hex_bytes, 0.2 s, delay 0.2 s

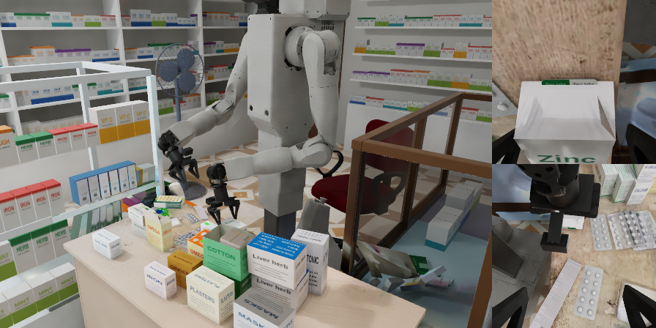R -247 638 1559, 58 64 -50, -66 0 -75, 81. L -80 777 1432, 22 93 -28, 76 2 65, 85. Base. Head 0 66. Camera 813, 0 34 94, 100 0 0

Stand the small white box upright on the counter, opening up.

80080080080080080016A8077F982B8047E77EE0B9800800800800800
